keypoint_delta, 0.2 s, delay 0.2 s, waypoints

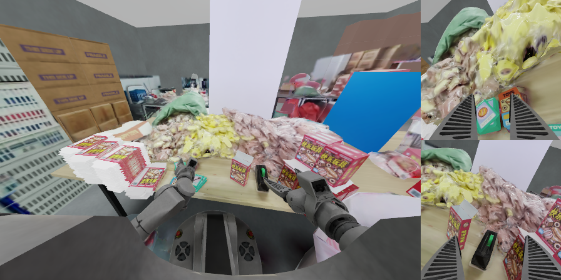R 289 374 357, 2 33 94, 95 -30 9, 119. L -153 504 593, -16 33 93, 86 51 -4, 65. Base. Camera 599, 0 50 87, 100 0 0

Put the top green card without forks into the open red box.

R500500500505499501496502500 L483506507485497506463527474 B500500500
